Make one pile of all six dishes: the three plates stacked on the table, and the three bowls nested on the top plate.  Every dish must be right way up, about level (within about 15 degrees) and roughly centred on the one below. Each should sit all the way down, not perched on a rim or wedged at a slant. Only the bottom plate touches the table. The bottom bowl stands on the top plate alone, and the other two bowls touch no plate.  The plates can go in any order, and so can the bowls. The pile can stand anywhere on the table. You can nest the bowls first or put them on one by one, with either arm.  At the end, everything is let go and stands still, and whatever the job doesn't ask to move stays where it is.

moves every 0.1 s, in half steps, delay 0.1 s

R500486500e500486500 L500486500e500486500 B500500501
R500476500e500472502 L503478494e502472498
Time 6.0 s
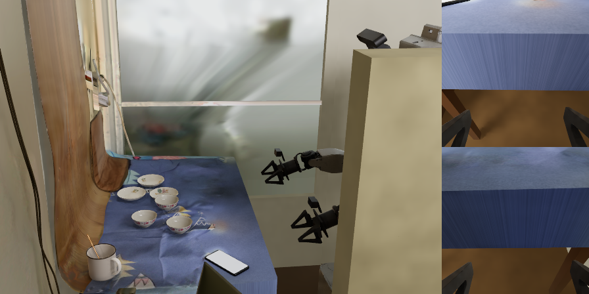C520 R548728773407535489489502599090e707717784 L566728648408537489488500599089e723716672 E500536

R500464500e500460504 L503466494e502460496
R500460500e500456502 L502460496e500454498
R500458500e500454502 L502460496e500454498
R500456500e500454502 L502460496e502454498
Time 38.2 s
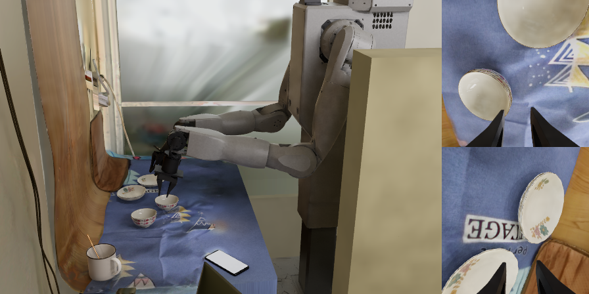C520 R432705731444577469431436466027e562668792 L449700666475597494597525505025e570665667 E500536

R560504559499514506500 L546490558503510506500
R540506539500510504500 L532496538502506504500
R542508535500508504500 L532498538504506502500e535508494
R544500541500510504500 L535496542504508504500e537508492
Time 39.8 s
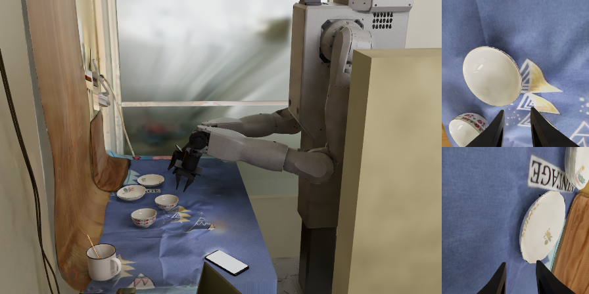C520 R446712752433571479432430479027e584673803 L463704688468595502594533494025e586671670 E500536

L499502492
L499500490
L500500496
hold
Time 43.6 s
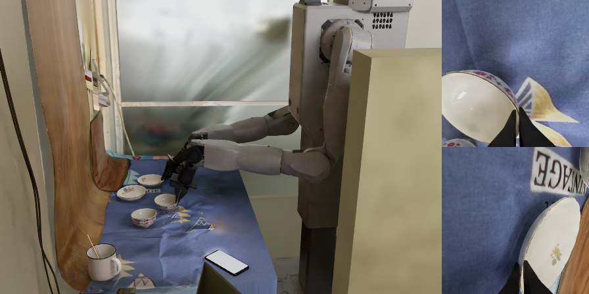C520 R437721750433571480432430480004e576672797 L458717687468595502595532494002e583670671 E500536

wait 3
R500478500 L500476500
R500458500 L500456500
R496430498 L494428497
R491412493 L487410492
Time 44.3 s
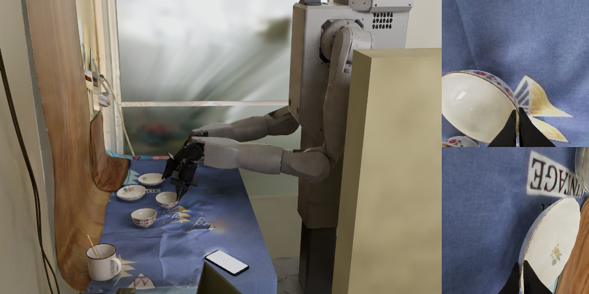C520 R438718748434572479431431480004e575672797 L460713688470595502595530494002e583670670 E500536

R473414471500492500496 L472414461500494502498
R457422453502486498496 L457424435500490502497
R446436442502482498496 L453446422498488500498
R447452440502484496496 L458464427498488498498
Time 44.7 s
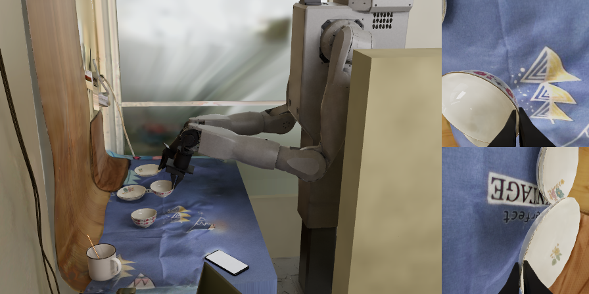C520 R434705743437574476431433474004e569670796 L455699680469595501595531497002e577668667 E500536

R452466444503486494496 L465476438500490498498
R457468437503486494496 L465476440500490498498
R458468441500486496496 L467476440500492498498
R462468449500488498496 L468474446500492498498
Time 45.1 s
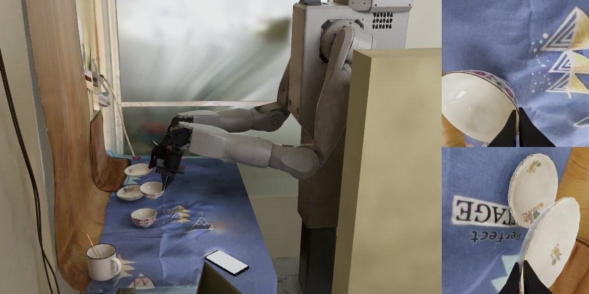C520 R426700732444578472430437465004e557666791 L448695668471596499596529504002e570665664 E500536

R468472462500492498496 L475478457500494500498
R477490471500494498496 L481494472500496500498e482484478
R485504476 L488508479e490488479
R490512483500496498496 L491516475498496498498
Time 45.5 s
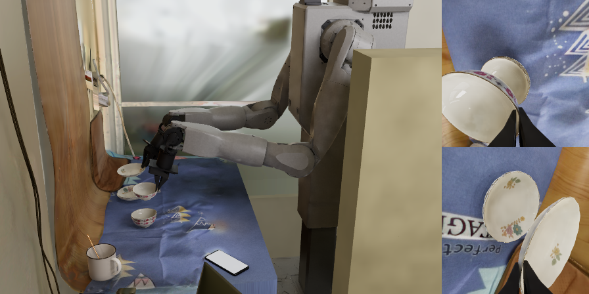C520 R421697725446579470432438461004e549662786 L443693661472596499596528508002e565662661 E500536

R493510487 L494512481
R491502489 L491506489
R489498487 L491502489
R489500487498498502496 L491502487
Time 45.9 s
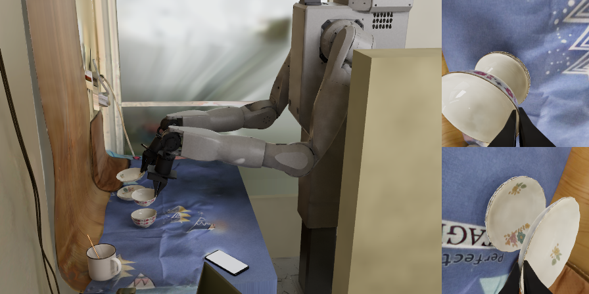C520 R420701724448580470431440459004e548661785 L442697658473596497596527509002e564661659 E500536

R492502485500496500496 L491504487500498500498
R493498491 L493502489
R493492493 L495498493
R494490495 L496496496e499494490
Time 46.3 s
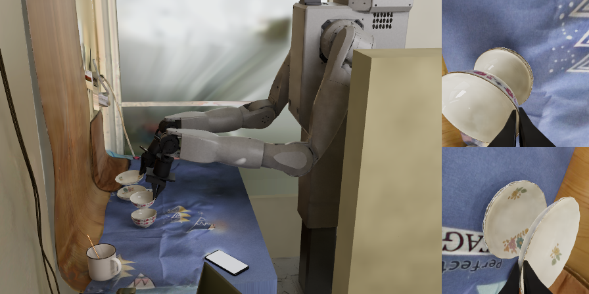C520 R419703722449580469431441458004e546660783 L442698656474596497596527510002e564660659 E500536

R496492496 L498494498e499494490
R498494496 L497492494
R498492496 L498494496
R498492498 L498494498
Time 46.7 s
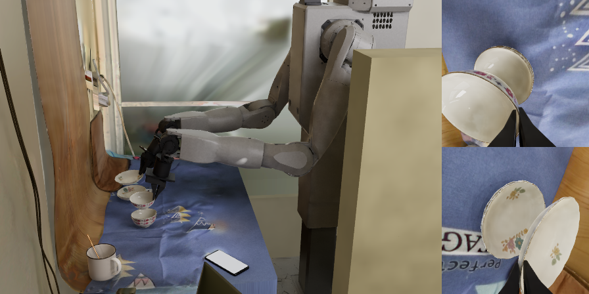C520 R419703722449580469431441458004e546660783 L441698656473596497596527510002e564660658 E500536

R498494498 L498496500
R498494498 L498496498
R498494500 L498494498
R498496500
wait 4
R501520494 L500516502496500498498
R501538488498500500496 L500532504494500495498
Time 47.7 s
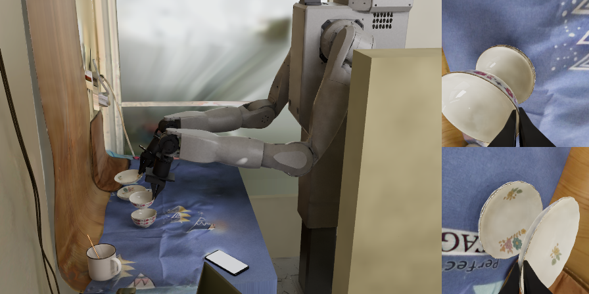C520 R418702721448580468432440458004e546660783 L441698655473596497596527510002e563660658 E500536

R506546487 L502538504495500493498
R507536491 L502528502497500494498
R504526496 L500520504496500498498
R500520500 L495516506496500498498
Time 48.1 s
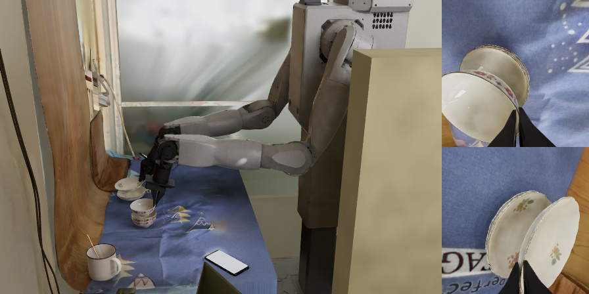C520 R419710719449580468432439459004e546660781 L442705654477597494597524509002e562660658 E500536

R500516500 L497518506496500498498
R500514500 L499518506
R500510500 L500516504496500498498
R500510498 L502516504
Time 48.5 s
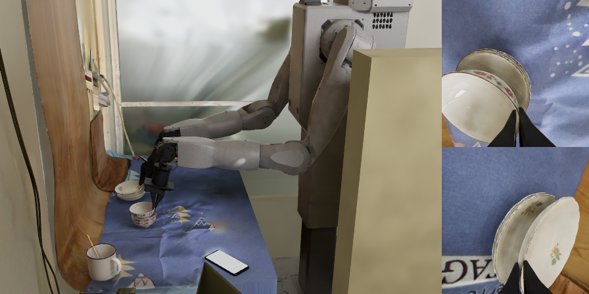C520 R419713719449580468432440459004e546660781 L441708655478597491597523509002e562659659 E500536

R500510498 L499516506496500496498
R500508500 L499510506
L500504504
hold
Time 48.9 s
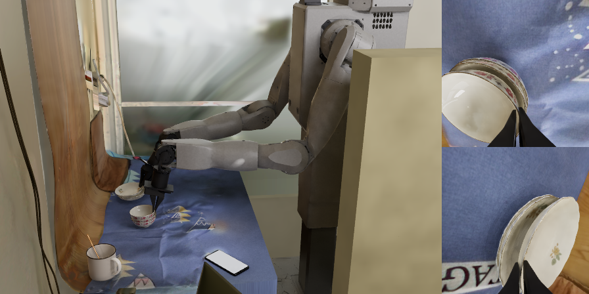C520 R419715719449580467432439459004e546660780 L441710655480597490597521508002e561659660 E500536

hold
hold
hold
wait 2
R500498500500500498531 L500498500500500500532
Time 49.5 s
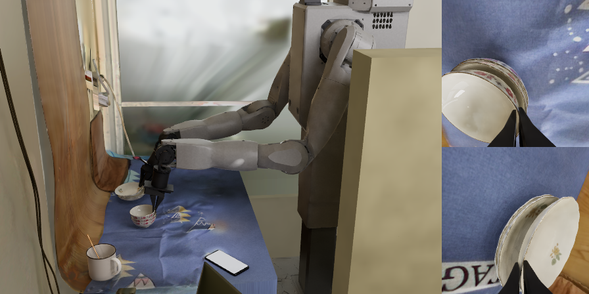C520 R419715719449580467432439459004e546660780 L441710656480597490597521508002e561659660 E500536

R502498500500500498531 L500498500500500500532
R500496500500500498524 L500498500500500500524
R502500500500500498506 L502498500500500500505
hold
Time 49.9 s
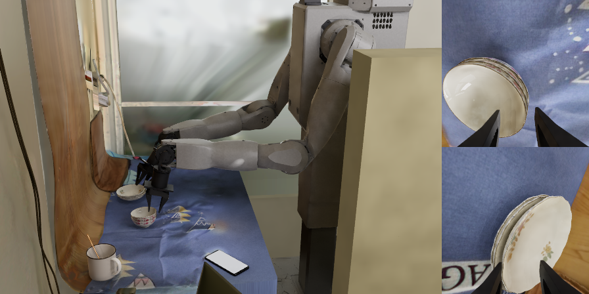C520 R418714719449579467432439459034e545659780 L441710656480597489597521508033e561659660 E500536

hold
hold
R509488507 L500502500502500502500
R517474512 L500506500504500504500
R528460521 L500508500503502506500
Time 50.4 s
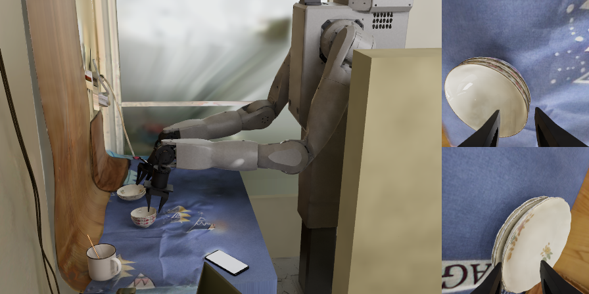C520 R420713718450580467432440458035e546660781 L440710656478597489597523508033e561659660 E500536

R529454531 L504512502504502504500
R530462558500510502500 L504510502504500504500
R530472570500516502500 L502506500504500504500
R526484557500512502500 L502504502
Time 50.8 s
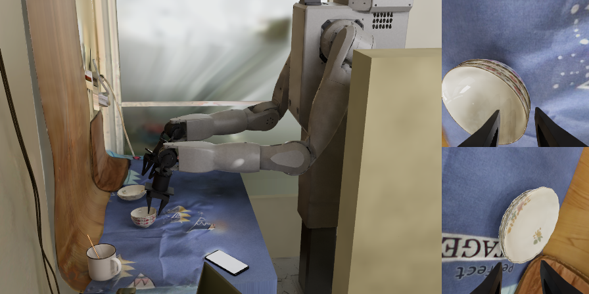C520 R425705724449580468431440460035e552664786 L440713655475596491596526509033e563660660 E500536

R526490557500512500500 L502504502504500504500
R527486563500516500500 L500504502504500504500
R524482569500516502500 L502506502504500504500
R528488572500514500500 L502506504
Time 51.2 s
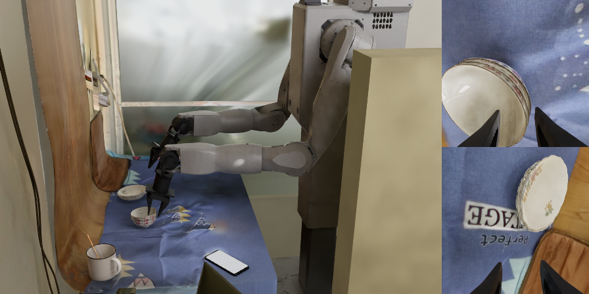C520 R430702735446580473428439467035e560667792 L440714655472596493595529510033e564661660 E500536

R528488572500516500500 L502506504504502502500
R527486565500514500500 L502504504504502504500
R517490542500508502500 L502502502
R514492534500508502500 L504504504
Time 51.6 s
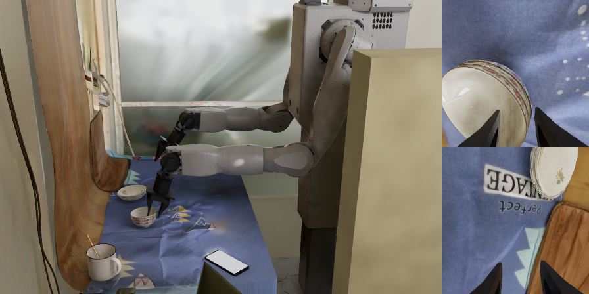C520 R435700747444580478424440474035e566669798 L440715655470595494595531510033e565661660 E500536

R512492532500508500500 L502502504502500500500
R512490534500508500500 L500500504
R508492533502508500500 L500500504504500502500
R507492527500506502500 L500500502
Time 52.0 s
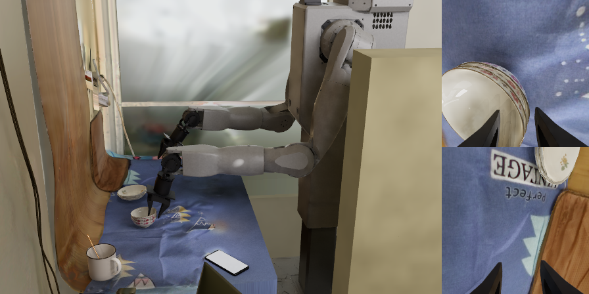C520 R438699753443580481423440477035e570670800 L440715656469595495594531510033e566662661 E500536

R506494519 L504502502
R506494521500504502500 L502502502
R506494521
R504492519500504500500
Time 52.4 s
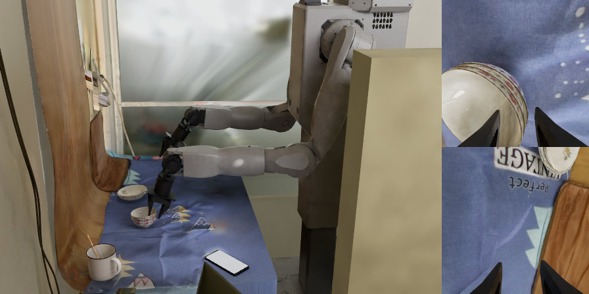C520 R439699756443580482423440479035e572670802 L440716656469595495594532510033e566662661 E500536

R502492516 L498498500
R501492512
R499494506
R501498506
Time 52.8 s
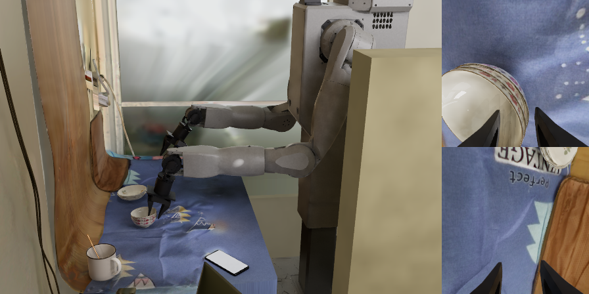C520 R440698758443580483423440480035e572670803 L440716656468595496594532510033e566662661 E500536

R499496506
R500496504
R500496504
R500496502
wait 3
L500498500500500502466
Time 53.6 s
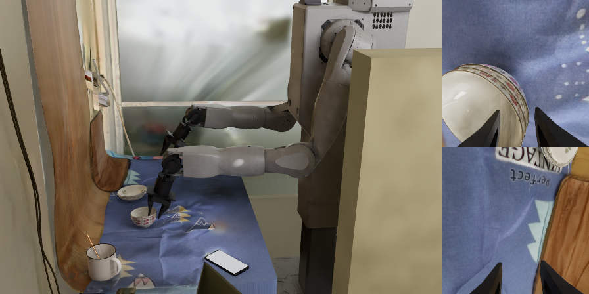C520 R440698758442580483422440480035e573670803 L440716656468595496594532510033e566662661 E500536

L500498500500500502466
L502498500500500500480
L502498500500500500491
L502498500500500500491
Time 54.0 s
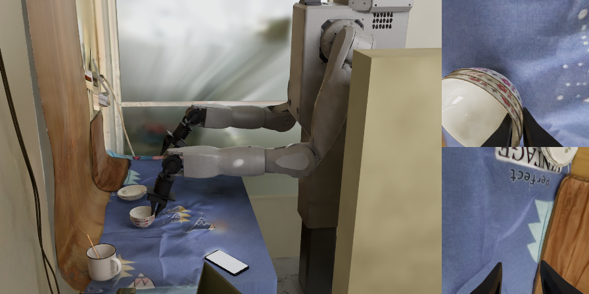C520 R440698758442580483422440480035e573670803 L440716656467594496594533510009e566662661 E500536

L502498500500500500491
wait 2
L502478500
L502456500
L494424501
L484400502
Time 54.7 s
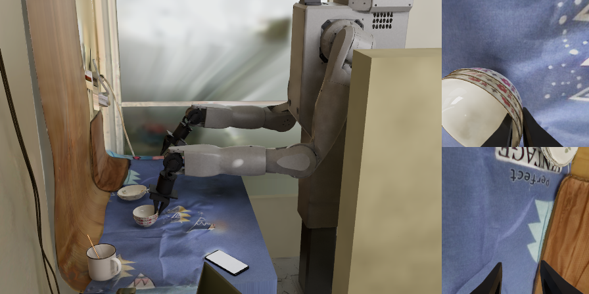C520 R440698758442580483422440480035e573670803 L443714658471596497595529510009e567662661 E500536

L468396518499506508491
L457410537499514508491
L455438557499518508491
L456458569499520506491
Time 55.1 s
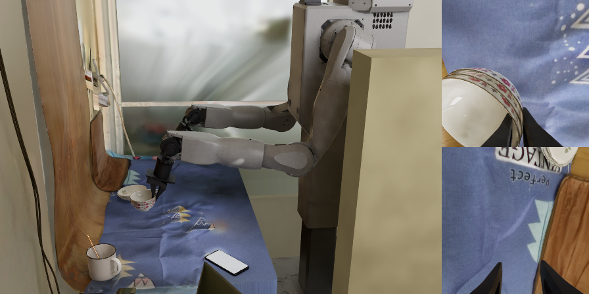C520 R440698758442580483422440480035e573670803 L440700661470595498595530505009e564661660 E500536

L459472576502522504491
L457474576502522504491
L456470571501520506491
L454468569501518506491
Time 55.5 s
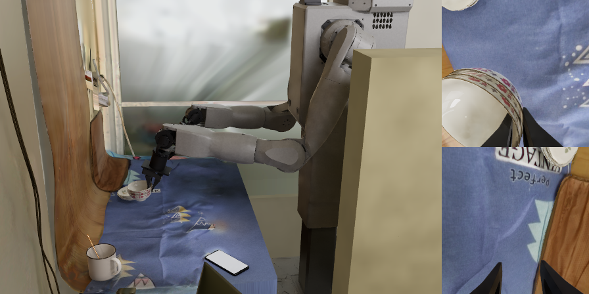C520 R440698758442580483422440480035e573670803 L435698676471596502595529491009e558659664 E500536

L454468571501520506491
L455468575502520504491
L455468575502520504491
L455468575501520506491
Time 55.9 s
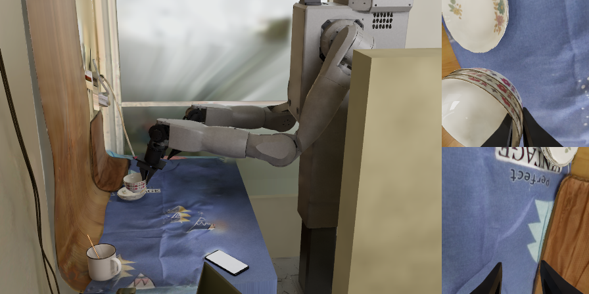C520 R440698758442580483422440480035e573670803 L429697688471596506593529478009e552655670 E500536

L456468569501520506491
L463472560502518504491
L467472546502512504491
L472484533501508506491
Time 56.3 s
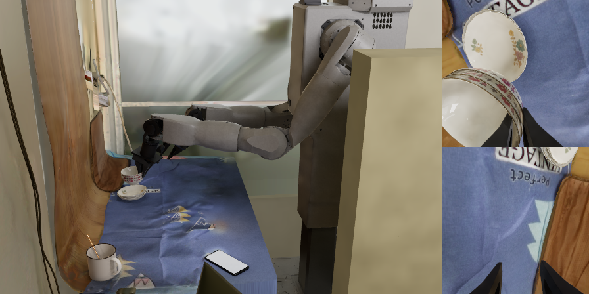C520 R440698758442580483422440480035e573670803 L424695701472596510590530467009e546651675 E500536

L479498526502506504491
L484504518
L484500514502504504491
L482492514501504506491
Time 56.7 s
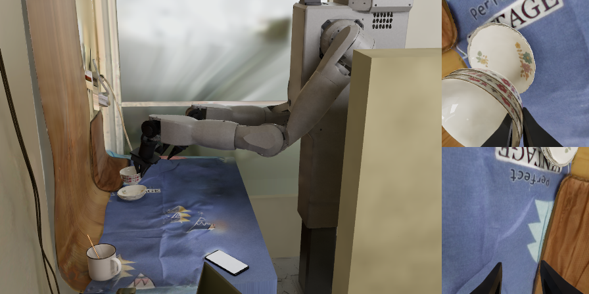C520 R440698758442580483422440480035e573670803 L422698705473596511588530464009e544650677 E500536

L482490514502504504491
L482492514
L482492514
L485488512501502506491
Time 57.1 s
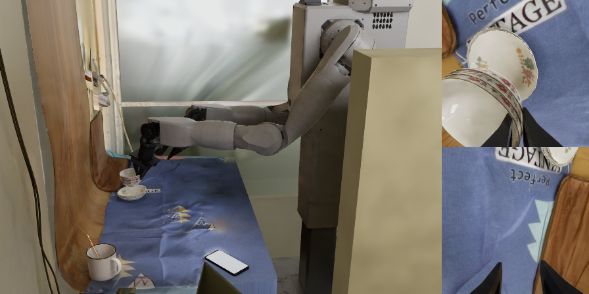C520 R440698758442580483422440480035e573670803 L421700706473595512588530463009e543649678 E500536

L487484509
L487482507
L487482505
L487482505
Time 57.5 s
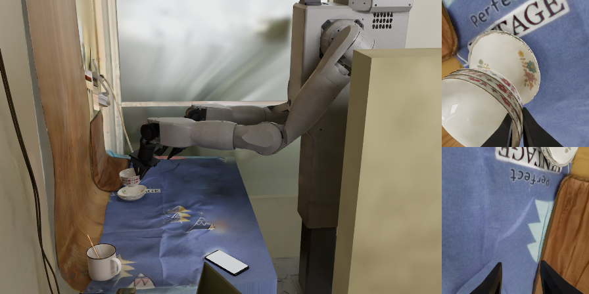C520 R440698758442580483422440480035e573670803 L421701707472595512588530462009e543649679 E500536

L487482505
L487482505
L489484505
L494486503
L496490502
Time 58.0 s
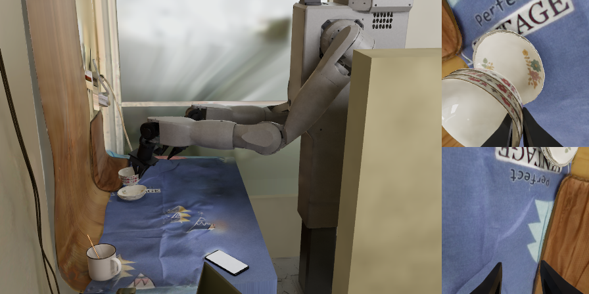C520 R440698758442580483422440480035e573670803 L420700707471595513587532462009e542649679 E500536

L498494502
hold
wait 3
L504518502494500497491
L507534507490500497491
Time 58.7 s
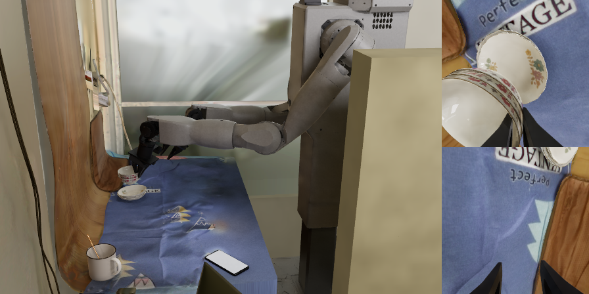C520 R440698758442580483422440480035e573670803 L419699707470595512587532462009e542649679 E500536

L507538511490500497491
L509534511492500497491
L505516507
L500510500
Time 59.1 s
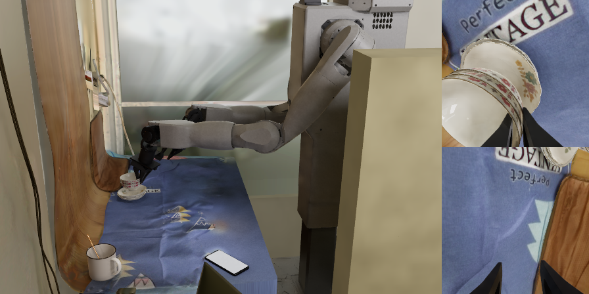C520 R440698758442580483422440480035e573670803 L421706710472596507587528459009e542648681 E500536

L498510496
L500514496
L502516498e495492491
L502516500e495492489
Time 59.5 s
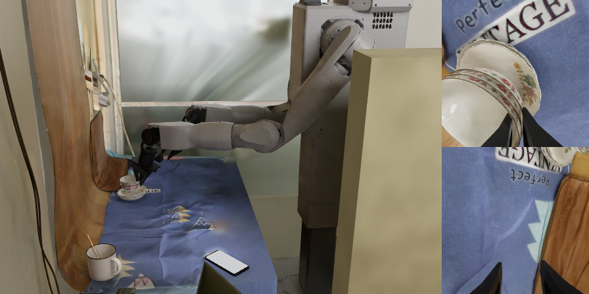C520 R440698758442580483422440480035e573670803 L420709709472596506587528459009e541648682 E500536

L498512496
L497508490
L499502492
L501500494
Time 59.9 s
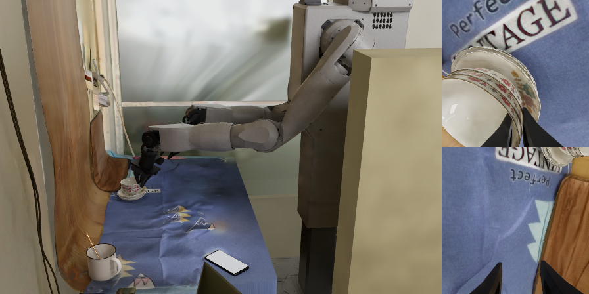C520 R440698758442580483422440480035e573670803 L421711710472596506587528459009e541648681 E500536

L501498494
L501498494
L501498494
L500498496
hold
L500498498500500498537
L500498498500500498537
L500498498500500500529
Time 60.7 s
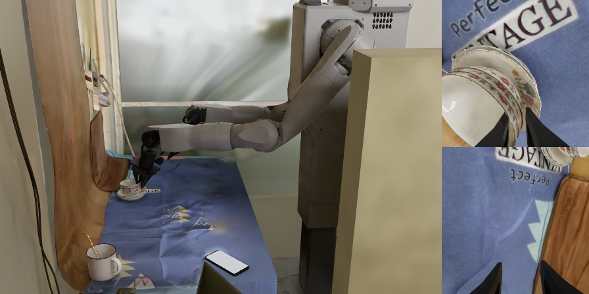C520 R440698758442580483422440480035e573670803 L420711710472596506587528459026e541647681 E500536

L506504499500500498509
L506506499
L506506499
L504504500
L508486499
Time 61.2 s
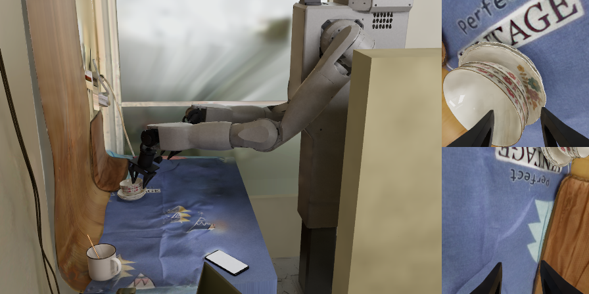C520 R440698758442580483422440480035e573670803 L419710710471595507587529459045e540647681 E500536

L512466497
L519440496
L523426489
L545416477
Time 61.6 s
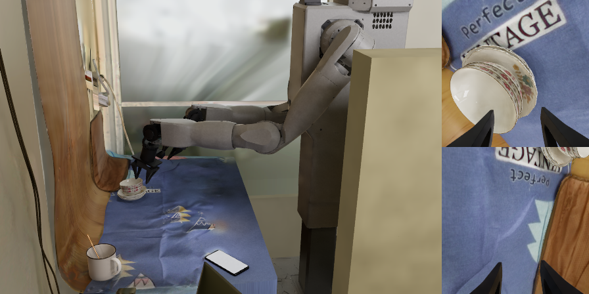C520 R440698758442580483422440480035e573670803 L423703711473596507587528459045e543649678 E500536

L564414471
L545448477
L515486488
L503504494
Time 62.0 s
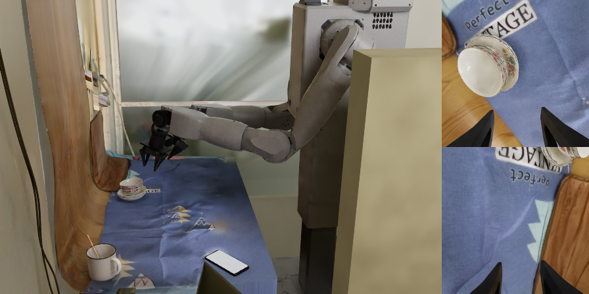C520 R440698758442580483422440480035e573670803 L432690706472596507587528459045e550654671 E500536

L498496502
L498496502
L498496502
L498496502
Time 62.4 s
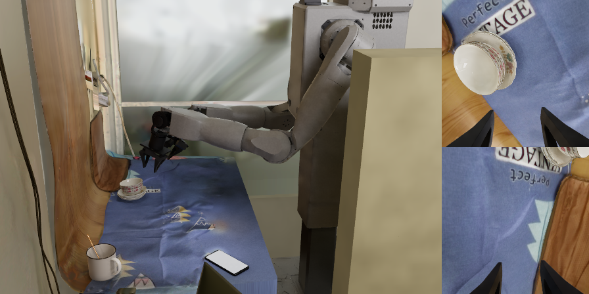C520 R440698758442580483422440480035e573670803 L432690705472596506587528459045e550654671 E500536

L500496502
hold
hold
L500496500
